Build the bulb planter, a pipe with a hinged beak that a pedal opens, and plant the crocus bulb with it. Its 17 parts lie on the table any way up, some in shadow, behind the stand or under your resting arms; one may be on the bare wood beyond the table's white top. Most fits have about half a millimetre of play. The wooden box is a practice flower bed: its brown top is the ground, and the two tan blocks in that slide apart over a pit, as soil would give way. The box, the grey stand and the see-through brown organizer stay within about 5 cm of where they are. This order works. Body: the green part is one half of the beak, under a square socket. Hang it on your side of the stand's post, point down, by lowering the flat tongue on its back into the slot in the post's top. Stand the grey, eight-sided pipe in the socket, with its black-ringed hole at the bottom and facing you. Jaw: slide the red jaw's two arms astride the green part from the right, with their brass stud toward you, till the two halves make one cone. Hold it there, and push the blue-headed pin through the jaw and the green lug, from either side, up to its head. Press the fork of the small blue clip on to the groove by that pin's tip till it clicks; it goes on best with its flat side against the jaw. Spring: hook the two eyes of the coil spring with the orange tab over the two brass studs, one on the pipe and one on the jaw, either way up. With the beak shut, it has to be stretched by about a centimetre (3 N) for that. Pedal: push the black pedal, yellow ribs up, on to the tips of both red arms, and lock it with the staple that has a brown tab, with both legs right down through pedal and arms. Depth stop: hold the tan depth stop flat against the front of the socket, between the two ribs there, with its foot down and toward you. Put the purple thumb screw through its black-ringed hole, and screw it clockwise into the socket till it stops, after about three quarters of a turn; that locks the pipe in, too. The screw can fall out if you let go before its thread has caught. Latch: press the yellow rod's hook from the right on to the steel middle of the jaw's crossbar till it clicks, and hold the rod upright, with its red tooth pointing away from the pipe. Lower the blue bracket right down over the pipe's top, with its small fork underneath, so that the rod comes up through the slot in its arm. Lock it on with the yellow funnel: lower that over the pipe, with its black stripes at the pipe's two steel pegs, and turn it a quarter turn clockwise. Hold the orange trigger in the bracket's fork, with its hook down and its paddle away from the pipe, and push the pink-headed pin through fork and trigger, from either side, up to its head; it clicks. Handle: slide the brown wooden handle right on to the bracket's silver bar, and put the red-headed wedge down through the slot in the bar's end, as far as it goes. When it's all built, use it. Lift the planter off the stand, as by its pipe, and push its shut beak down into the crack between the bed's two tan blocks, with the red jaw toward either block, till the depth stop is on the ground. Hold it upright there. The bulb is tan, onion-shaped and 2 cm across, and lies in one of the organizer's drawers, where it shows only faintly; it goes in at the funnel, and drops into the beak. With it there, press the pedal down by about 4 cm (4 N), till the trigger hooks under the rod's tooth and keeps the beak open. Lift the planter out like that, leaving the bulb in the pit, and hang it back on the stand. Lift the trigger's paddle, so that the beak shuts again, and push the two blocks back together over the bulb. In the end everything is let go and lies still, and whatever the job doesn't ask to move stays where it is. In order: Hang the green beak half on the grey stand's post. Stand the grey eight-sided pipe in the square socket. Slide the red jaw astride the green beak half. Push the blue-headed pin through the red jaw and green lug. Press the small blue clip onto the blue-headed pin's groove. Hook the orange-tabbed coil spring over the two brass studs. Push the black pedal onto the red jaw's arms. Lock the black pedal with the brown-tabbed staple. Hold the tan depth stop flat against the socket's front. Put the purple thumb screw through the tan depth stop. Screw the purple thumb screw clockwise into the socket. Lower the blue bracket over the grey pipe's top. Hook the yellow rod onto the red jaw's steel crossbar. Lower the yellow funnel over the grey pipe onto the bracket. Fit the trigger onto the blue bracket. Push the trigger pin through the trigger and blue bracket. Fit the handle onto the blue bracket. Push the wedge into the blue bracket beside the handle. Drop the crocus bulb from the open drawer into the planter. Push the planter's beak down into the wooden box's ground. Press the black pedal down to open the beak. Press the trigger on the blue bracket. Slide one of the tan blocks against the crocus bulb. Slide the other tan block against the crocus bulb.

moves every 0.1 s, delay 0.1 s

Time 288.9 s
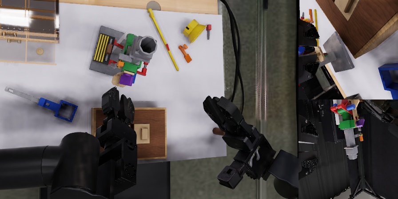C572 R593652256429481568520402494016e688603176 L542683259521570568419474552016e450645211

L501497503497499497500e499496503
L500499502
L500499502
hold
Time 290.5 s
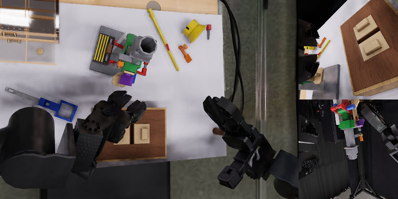C572 R593652256429481568520402494016e688603176 L550675255560573534423542548016e436632202

L497493498490496485500
L497494498490496484500
L496495499490495484500
L495496498490495485500
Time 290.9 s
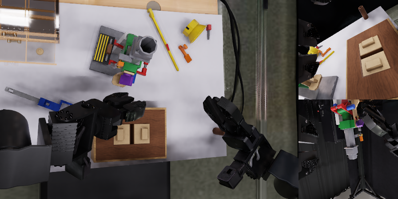C572 R593652256429481568520402494016e688603176 L550671254575560528433565537016e431627194

L495496498490495485500
L495497499491495484500
L495498499491495484500
L494500499491495484500
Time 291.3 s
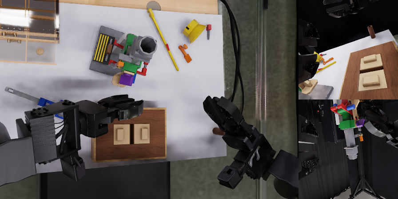C572 R593652256429481568520402494016e688603176 L549668253586544527449583524016e428622188

L494500499491494484500
L493502499491494484500
L494502499491494484500
L493503500491493485500
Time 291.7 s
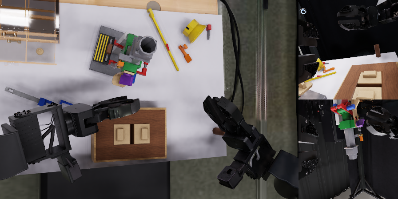C572 R594652256429481568520402494016e688603176 L547667254592525530470595511016e427620185

L493502500492493484500
L493503500492493484500
L493504500492493484500
L494503500492493484500
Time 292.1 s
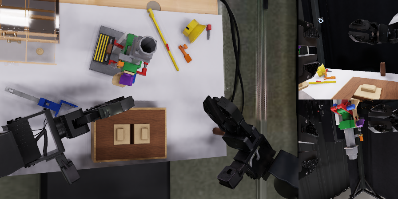C572 R594652256429481568520402494016e688603176 L544666254593506537493600500016e427622182

L494504501492492484500
L494504502492492484500
L494504502492492484500
L494504502492491484500
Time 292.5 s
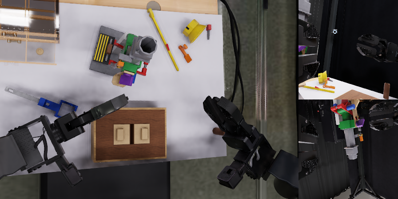C572 R594652256429481568520402494016e688603176 L542666255587489547517598491016e429628180

L494504502492491484500
L493504502492491485500
L493504502493490485500
L493504502493490485500
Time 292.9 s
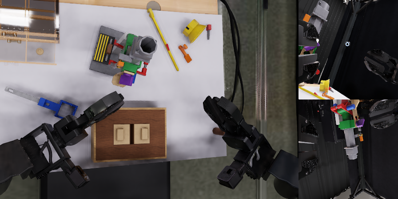C572 R594652256429481568520402494016e688603176 L539666257576476560540591487016e432634177

L494504502492490485500
L493504503492490485500
L494504502493490484500
L497504501495494491500
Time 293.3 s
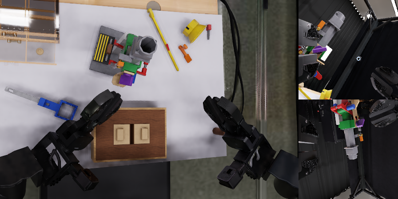C572 R594652256429481568520402494016e688603176 L536667258560466573561578486016e435641174

L500503499498498497500
hold
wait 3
L506499506501501495510
L511497513501501491510
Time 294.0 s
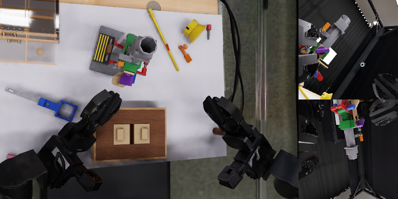C572 R594652256429481568520402494016e688603176 L536668259557465574565575485017e438645173

L509496512501501493508
L507495510501500497500
L507495510
L507495510
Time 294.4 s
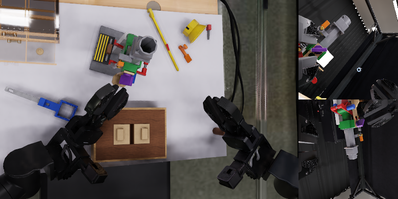C572 R594652256429481568520402494016e688603176 L540666263556460573569571486025e442650175

L505495508
L504495507
L503495506
L504495507
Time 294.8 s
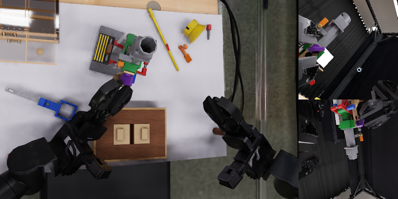C572 R594652256429481568520402494016e688603176 L542665265556460573569571486025e443651176

L504495507
L503495506
L501497504
L501498502
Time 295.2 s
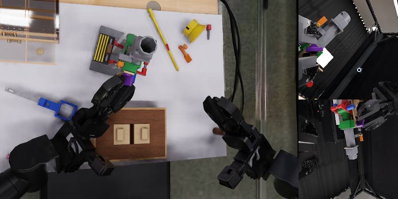C572 R594652256429481568520402494016e688603176 L543664267555460573569571486025e444652177

L500498501
hold
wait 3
L500500501500500500475
L500500501500500500475
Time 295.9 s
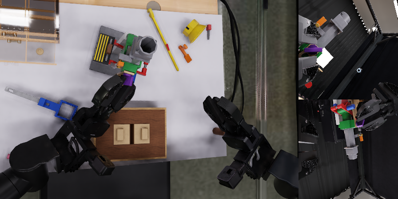C572 R594652256429481568520402494016e688603176 L543664267555460573569571486019e444652177

L500500501500500500482
L500500500500500500492
L500500500500500500492
L500500500500500500492
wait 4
L500500501499499507492
L500500501498497515492
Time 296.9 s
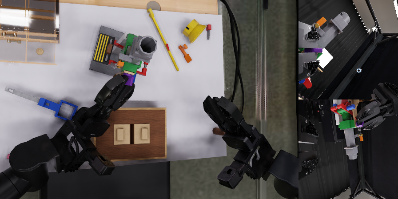C572 R594652256429481568520402494016e688603176 L543663267556462573567573486009e443650176

L499500501500497518492
L498500500503498518492
L498500500505499518492
L498500500505499518492
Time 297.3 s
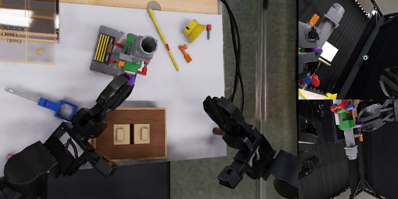C572 R594652256429481568520402494016e688603176 L543663267563476574546588490009e438644175

L498501500505499518492
L498501500505500518492
L499500500504500518492
L499500501504499518492
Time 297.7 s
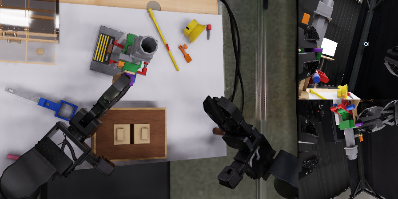C572 R594652256429481568520402494016e688603176 L543664267567488573522597495009e434639176

L499500501505499517492
L499500501505500517492
L499500501505500518492
L499500501505499518492
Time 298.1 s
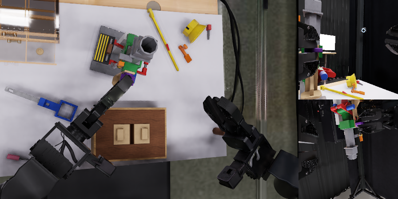C572 R594652256429481568520402494016e688603176 L543664268568501573496600502009e432635177

L499500500503499510492
L499499500501500503492
hold
hold
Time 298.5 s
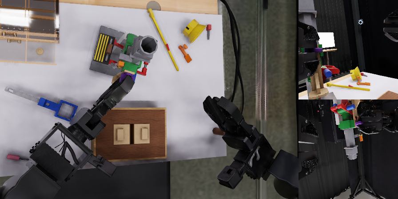C572 R594652256429481568520402494016e688603176 L543664268568506573487599504009e431634177

hold
hold
L499500501500500500507
hold
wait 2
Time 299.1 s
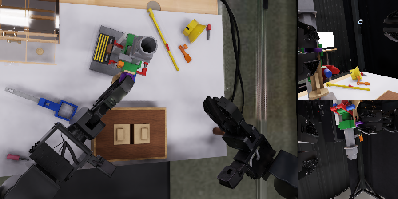C572 R594652256429481568520402494016e688603176 L543664268568506573487599504009e431633177

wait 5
L500500500502500508500
L500501500504500516500
L500500501505500519500
L500500501505499519500
L499500500505499519500
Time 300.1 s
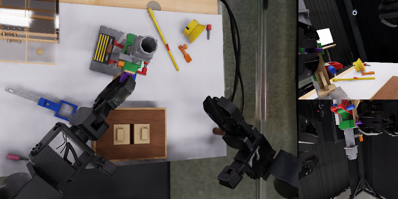C572 R594652256429481568520402494016e688603176 L543665268565518574463592510009e431633179

L500500500505500519500
L501500499503500511500
L501500499501500503500
hold
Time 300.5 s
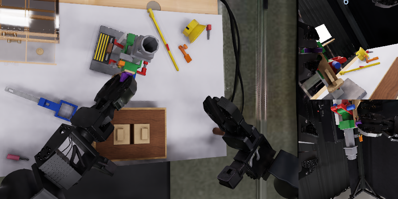C572 R594652256429481568520402494016e688603176 L543664268561525575448584513009e431633180

hold
L501501499502500507500
L500501499504500515500
L500501499504500518500
L501501499504500517507
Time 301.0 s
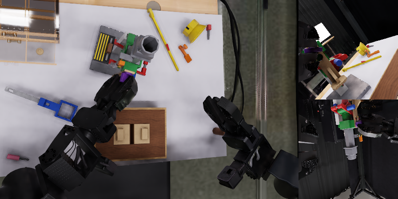C572 R594652256429481568520402494016e688603176 L543665268555532577435574516012e431634181

L502501499502500510500
L502501499501501503507
L501501499
L501501498
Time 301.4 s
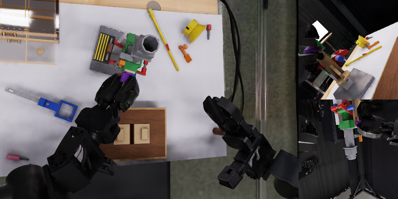C572 R594652256429481568520402494016e688603176 L543665268553535577429568518014e432635182

L501501498
L501501498
L501501498
L501501498
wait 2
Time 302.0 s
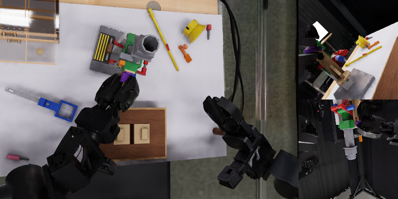C572 R594652256429481568520402494016e688603176 L543665268553535578429568518014e432634182

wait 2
L501501499499500500516
L501501499499500500516
L500499500500500500513
L500498501500500500506
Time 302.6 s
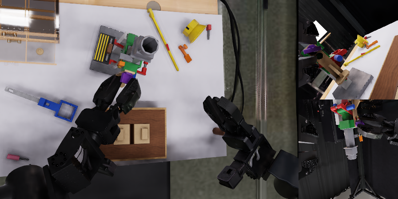C572 R594652256429481568520402494016e688603176 L543665268553536577428567518028e432634182

L500498502
L499498502
L499498502
L499498502
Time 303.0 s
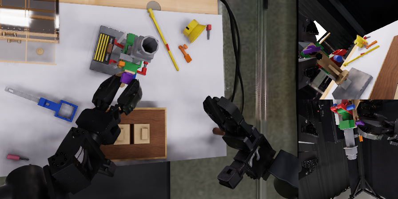C572 R594652256429481568520402494016e688603176 L543665267553536577428567518030e431633182

L494495497501499499500
L490492491
L493495492
L494496493
L493495493
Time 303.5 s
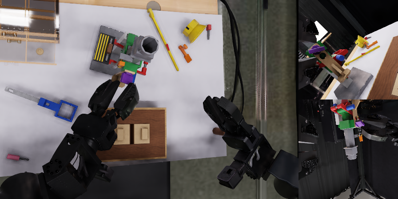C572 R594652256429481568520402494016e688603176 L540663264553535577428567518030e429629181

L494495493
L495497494
L495496495
L495496495
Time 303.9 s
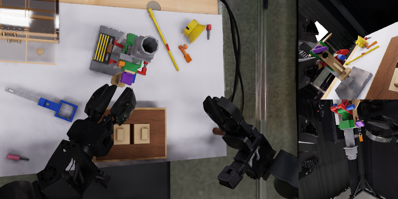C572 R594652256429481568520402494016e688603176 L538662261553535577428567518030e428625179

L496496495
L496497495
L498498498
hold
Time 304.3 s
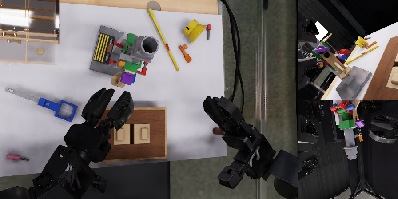C572 R594652256429481568520402494016e688603176 L537661259553535577428567518030e427622179

hold
hold
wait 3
L502508503502507504540
L506518506504514509540
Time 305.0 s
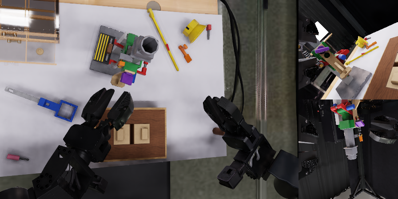C572 R594652256429481568520402494016e688603176 L538662259556535575429567522037e426620179

L502522509504515512536
L501519509504515511519
L498517506503516511508
L496516505503516511500
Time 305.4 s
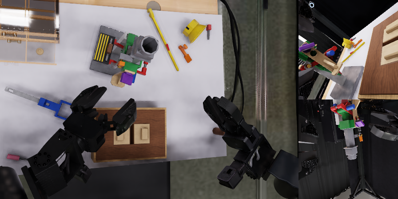C572 R594652256429481568520402494016e688603176 L540671260566542562427554541074e426617182

L495512503503515511500
L495511501503515511500
L495508498503515512500
L494507496503515513500
